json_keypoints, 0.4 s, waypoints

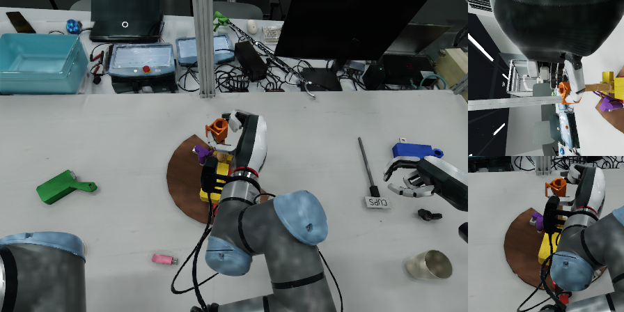R 460 -506 226, 16 97 -19, 95 -21 -24, 37, tips -29 110 191, -30 161 192, -52 159 185, -19 106 114, -62 116 85. L 593 -48 291, 48 51 -71, -72 69 0, 52, tips -66 -96 180, -64 -167 184, -84 -159 173, -37 -102 119, -79 -117 77. Camera 186 -29 844, 50 -7 -86, -6 -100 5
{"right": {"points": [440.6, -621.6, 249.6, 433.2, -499.6, 233.2, 487.5, -511.5, 219.7], "thumb": [-29.3, 109.6, 191.5], "index": [-30.1, 161.4, 192.5], "middle": [-51.5, 159.3, 185.0], "ring": [-18.6, 106.0, 113.9], "little": [-62.2, 116.1, 84.8]}, "left": {"points": [534.7, -109.1, 376.1, 566.7, -22.8, 291.0, 619.1, -72.7, 290.8], "thumb": [-66.4, -96.1, 180.4], "index": [-64.3, -167.4, 183.8], "middle": [-83.7, -159.0, 172.9], "ring": [-37.0, -101.9, 119.1], "little": [-79.5, -117.0, 76.9]}}

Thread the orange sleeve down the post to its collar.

{"right": {"points": [440.5, -621.8, 249.3, 431.7, -499.5, 233.3, 488.7, -512.0, 219.0], "thumb": [-29.4, 110.4, 191.0], "index": [-30.1, 161.3, 192.4], "middle": [-51.5, 159.2, 184.9], "ring": [-18.5, 106.1, 113.8]}, "left": {"points": [532.4, -108.8, 374.2, 582.1, -40.3, 288.3, 598.8, -56.2, 288.4], "thumb": [-66.3, -95.7, 180.6], "index": [-64.3, -167.3, 183.8], "ring": [-36.8, -102.0, 118.9]}}
